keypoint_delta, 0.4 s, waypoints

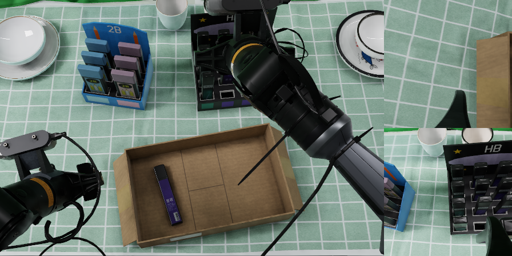R 64 579 387, -9 75 66, 100 5 8, 22. L -199 677 196, 14 89 43, 96 -23 17, 64. Camera 851, -1 92 39, 100 1 0

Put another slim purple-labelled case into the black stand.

R500541534528500505484496502 L500500500504499500495501498
